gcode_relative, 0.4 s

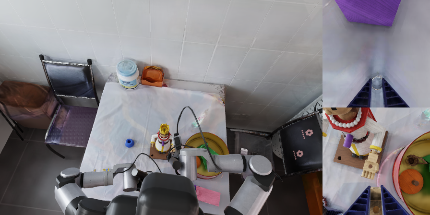R 352 -74 195, 44 14 -88, 31 -95 0, 18. L 199 9 12, 0 -54 -84, -100 1 0, 17. Camera 28 0 1264, 49 3 -87, 11 -99 2

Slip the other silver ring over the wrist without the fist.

T1 G91 G1 X0.0 Y0.0 Z0.0 A0.0 B0.0 C0.0 S0.0
T2 G91 G1 X0.0 Y-2.9 Z2.1 A-0.5 B0.1 C-0.1 S14.0
